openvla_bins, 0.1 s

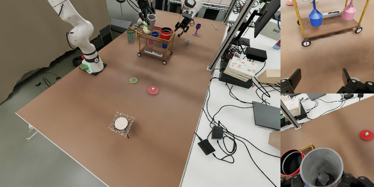R 90 -562 928, 49 77 41, -75 61 -27, 63. L 409 -659 1286, -57 79 23, -66 -61 43, 83. Camera 780, -1 -60 -80

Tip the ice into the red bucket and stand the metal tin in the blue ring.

138 117 135 143 124 140 65 147 129 131 139 137 118 254
